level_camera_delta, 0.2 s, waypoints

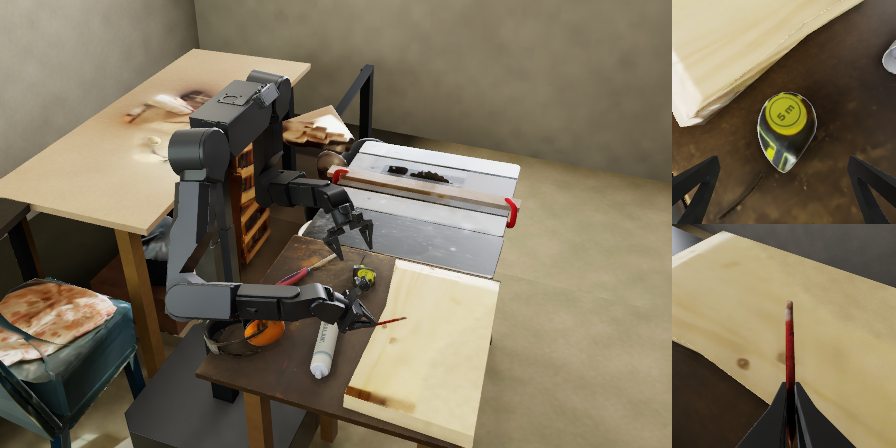R 89 1155 1248, 81 57 14, 20 -5 -98, 6. L 58 1184 1587, 37 73 -58, -85 0 -53, 99. Camera 1262, 0 56 83, 100 0 0

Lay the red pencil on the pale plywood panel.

R547527455502499509494 L500499495500500499500
